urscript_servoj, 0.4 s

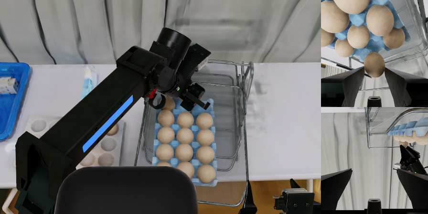R joints 2 4 1 0 1 2, 250 -247 243, 99 2 -12, -2 100 1, 86. L joints -34 138 137 -49 5 11, 498 -101 229, 42 -42 -81, 71 70 0, 39. Camera -7 -5 856, 59 -4 -80, -3 -100 3
servoj([0.0431, 0.0657, 0.0123, -0.0004, 0.0182, 0.0323]) # right
rq_move(0) # right
servoj([-0.5987, 2.4024, 2.3859, -0.8636, 0.0799, 0.1843]) # left
rq_move(139) # left

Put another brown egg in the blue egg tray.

servoj([-0.5948, 2.3721, 2.1993, -0.7071, 0.0832, 0.1874]) # left
rq_move(162) # left
